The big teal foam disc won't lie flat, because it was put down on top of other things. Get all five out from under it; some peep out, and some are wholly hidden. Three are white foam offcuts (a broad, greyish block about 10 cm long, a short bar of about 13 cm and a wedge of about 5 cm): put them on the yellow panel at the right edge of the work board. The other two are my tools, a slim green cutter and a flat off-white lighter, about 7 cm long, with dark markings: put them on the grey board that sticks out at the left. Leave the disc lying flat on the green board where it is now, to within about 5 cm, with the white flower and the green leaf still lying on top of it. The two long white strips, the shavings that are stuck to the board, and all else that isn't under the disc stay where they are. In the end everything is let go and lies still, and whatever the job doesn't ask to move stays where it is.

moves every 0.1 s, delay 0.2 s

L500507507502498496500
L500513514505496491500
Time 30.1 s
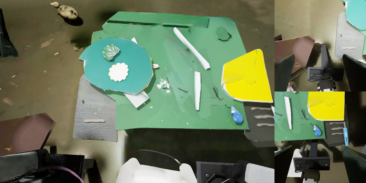C572 R590610297505588546600498493087 L411608307501588548600500499087

L502522520507493485500
L506524521509492481500
L509523520511492477493
L511521519511493475493
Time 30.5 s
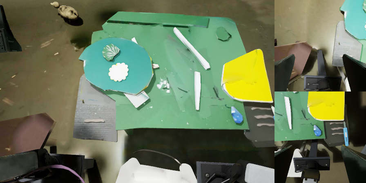C572 R590610297505588546600498493087 L409615316505584554599491505087

L513520518510494473494
L515521519510495473500
L515522519509496472495
L516522518508497471500
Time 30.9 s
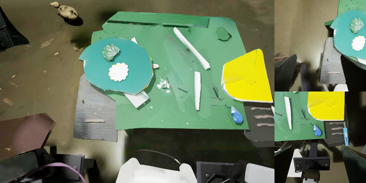C572 R590610297505588546600498493087 L409625325517574566594468512079

L516523519507498470495
L517527519506499469500
L517533517503501468495
L518535514501502467500
